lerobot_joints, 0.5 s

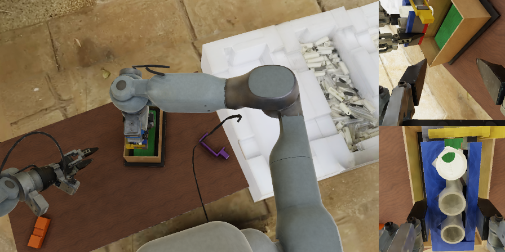R joints 23 78 -73 78 -3 6 -74, 481 40 310, 1 2 -100, 30 95 2, 41. L joints 117 38 -30 -102 21 -20 -32, 428 205 349, 31 -74 -60, -25 54 -80, 58. Camera 98 -5 1447, 29 -9 -95, -29 -96 0
{"right_j1.pos": 23.3, "right_j2.pos": 77.9, "right_j3.pos": -72.5, "right_j4.pos": 78.0, "right_j5.pos": -3.1, "right_j6.pos": 6.0, "right_j7.pos": -74.3, "right_grip.pos": 40, "left_j1.pos": 116.9, "left_j2.pos": 38.0, "left_j3.pos": -29.8, "left_j4.pos": -102.5, "left_j5.pos": 21.2, "left_j6.pos": -20.3, "left_j7.pos": -31.6, "left_grip.pos": 57}

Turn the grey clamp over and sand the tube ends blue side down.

{"right_j1.pos": 25.0, "right_j2.pos": 61.1, "right_j3.pos": -72.9, "right_j4.pos": 98.9, "right_j5.pos": -13.8, "right_j6.pos": 5.0, "right_j7.pos": -57.4, "right_grip.pos": 0, "left_j1.pos": 113.6, "left_j2.pos": 42.3, "left_j3.pos": -31.1, "left_j4.pos": -109.2, "left_j5.pos": -6.8, "left_j6.pos": -23.9, "left_j7.pos": -15.0, "left_grip.pos": 57}
